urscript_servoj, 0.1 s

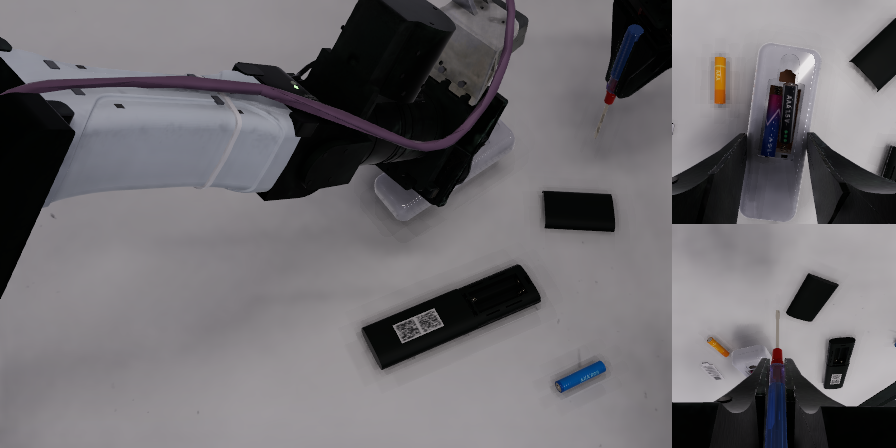R joints 4 117 107 -81 1 77, 376 -249 127, -2 -2 -100, -96 -29 2, 13. L joints -50 116 75 4 -1 -1, 349 -95 63, 53 -59 -61, -74 -67 0, 45. Camera -124 7 696, 53 -1 -85, -2 -100 0
servoj([0.0683, 2.0496, 1.8730, -1.4186, 0.0118, 1.3421]) # right
rq_move(219) # right
servoj([-0.8746, 2.0236, 1.3128, 0.0633, -0.0178, -0.0215]) # left
rq_move(130) # left

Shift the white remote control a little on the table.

rq_move(255) # right
servoj([-0.8924, 2.0697, 1.3374, 0.0643, -0.1770, -0.1553]) # left
rq_move(144) # left
